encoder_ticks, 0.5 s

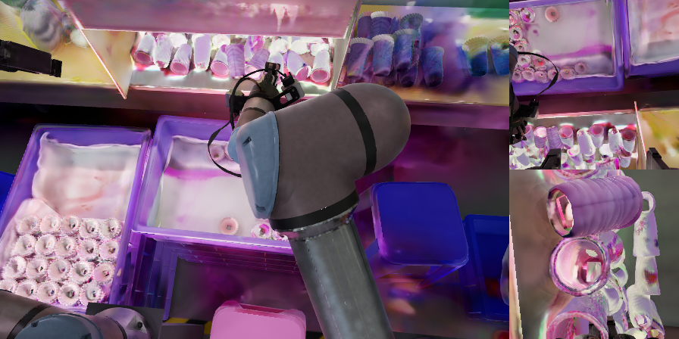R joints 118 -30 96 -227 -125 102, 690 31 43, 95 -16 -27, 26 -5 96, 8. L joints 81 -125 118 -113 -93 -2, 380 366 383, 50 -13 -86, 15 99 -6, 75. Camera 72 3 751, 41 7 -91, 9 -100 -4
3386,1710,3135,-538,627,3208,8,2967,622,3394,757,993,2030,75

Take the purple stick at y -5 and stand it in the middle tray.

3421,1654,3274,-617,610,3216,0,3318,918,3511,594,448,2759,74
